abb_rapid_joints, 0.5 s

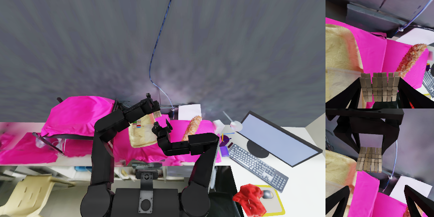R joints -77 25 103 -116 -11 -74 68, 496 -52 451, 98 13 -17, 19 -89 42, 82. L joints 93 -10 -81 69 120 67 -48, 600 -7 456, 35 -29 -89, 15 -92 36, 55. Camera -74 -65 1305, 63 0 -77, 1 -100 1
T_ROB_R: MoveAbsJ [-76.7,25.5,102.7,-115.6,-11.4,-74.0,67.6], vmax, fine, tool0;
T_ROB_R: g_MoveTo 82.3;
T_ROB_L: MoveAbsJ [93.3,-9.8,-80.6,68.8,120.0,66.8,-48.0], vmax, fine, tool0;
T_ROB_L: g_MoveTo 54.8;

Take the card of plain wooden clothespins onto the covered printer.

T_ROB_R: MoveAbsJ [-74.0,25.3,98.9,-113.8,-11.5,-70.6,67.1], vmax, fine, tool0;
T_ROB_R: g_MoveTo 83.3;
T_ROB_L: MoveAbsJ [90.3,-7.8,-74.4,69.6,117.0,71.5,-46.7], vmax, fine, tool0;
T_ROB_L: g_MoveTo 41.1;
